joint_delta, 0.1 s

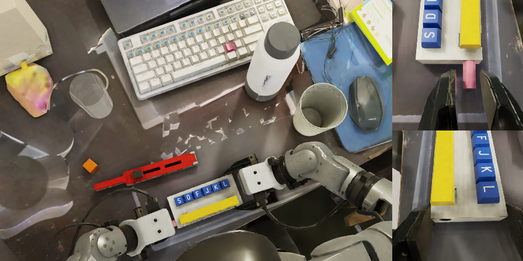R joints -13 -52 41 -4 14 -5 49, 161 -71 15, -3 79 -61, 100 3 -1, 64. L joints -12 75 -47 -34 -20 20 -29, 136 76 22, 3 -66 -75, -100 -5 0, 22. Camera 108 26 984, 19 -6 -98, -30 -95 0

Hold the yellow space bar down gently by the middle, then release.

R500500500500500500500489 L500507504494492504498501
